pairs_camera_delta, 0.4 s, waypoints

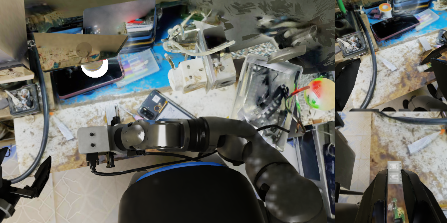R -170 80 640, -77 23 60, -14 -97 19, 14. L -262 84 519, 18 -69 70, 98 18 -8, 82. Camera 707, 0 -18 -98

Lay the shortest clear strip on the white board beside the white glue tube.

R: position x=-53 y=+11 z=+30 rotation rx=+0.5 ry=-0.4 rz=-7.5 grip=-14 | L: position x=+0 y=+0 z=+0
